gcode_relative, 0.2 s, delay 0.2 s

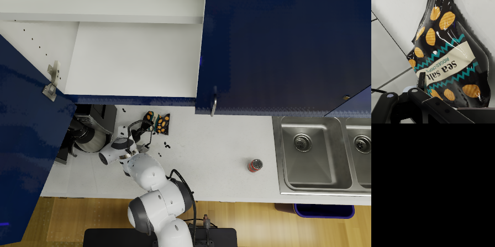R 724 194 41, 66 -51 -55, -18 61 -78, 82. Camera 276 -12 1327, 34 0 -94, -1 -100 0

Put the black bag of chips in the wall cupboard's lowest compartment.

G91 G1 X0.8 Y-0.6 Z-0.1 A0.0 B-0.2 C-0.1 S82.0
